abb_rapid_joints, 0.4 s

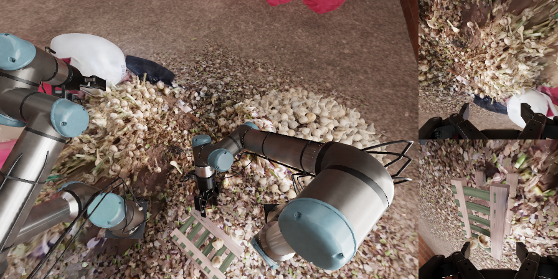R joints 131 -87 127 -90 -69 -205, 29 -20 233, -68 -13 -72, 65 -56 -52, 80. L joints 72 -126 111 -103 -81 -17, 377 412 579, 50 1 -87, -1 100 0, 87. Camera -142 -22 1130, 50 1 -87, 2 -100 0
T_ROB_R: MoveAbsJ [131.1,-86.8,127.1,-90.3,-69.1,-204.9], vmax, fine, tool0;
T_ROB_R: g_MoveTo 80.2;
T_ROB_L: MoveAbsJ [71.6,-126.1,110.9,-103.2,-80.6,-16.5], vmax, fine, tool0;
T_ROB_L: g_MoveTo 87.4;

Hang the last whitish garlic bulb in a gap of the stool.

T_ROB_R: MoveAbsJ [114.2,-79.8,124.8,-101.2,-63.1,-259.5], vmax, fine, tool0;
T_ROB_R: g_MoveTo 80.4;
